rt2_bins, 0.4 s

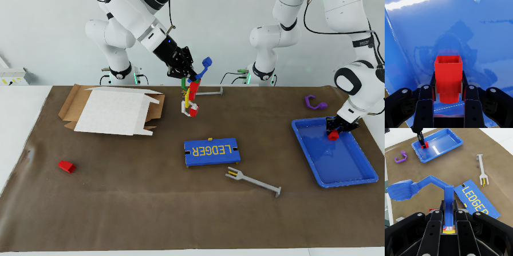R 435 -17 332, 20 68 -70, 91 -40 -13, 14. L 466 634 21, 0 0 -100, -18 -98 0, 32. Camera 1041 -46 876, -58 3 -82, 2 100 2

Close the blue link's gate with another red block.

0 128 128 128 128 128 128 254 127 127 142 128 129 128 255
